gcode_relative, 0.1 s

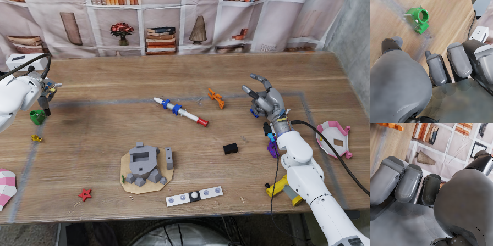R 659 -265 170, 52 85 10, -80 44 41, 95, tips -60 -111 232, -64 -227 231, -14 -138 140, 5 -143 133, 21 -150 124. L 684 441 91, -8 51 -86, 99 15 0, 53, tips -71 138 223, -72 202 222, -32 150 130, -10 154 129, 2 168 110. Camera 34 -9 875, 57 -4 -82, -7 -100 0

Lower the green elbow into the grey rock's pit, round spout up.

T2 G91 G1 X0.0 Y4.2 Z-1.5 A2.1 B0.4 C-0.3 S51.8
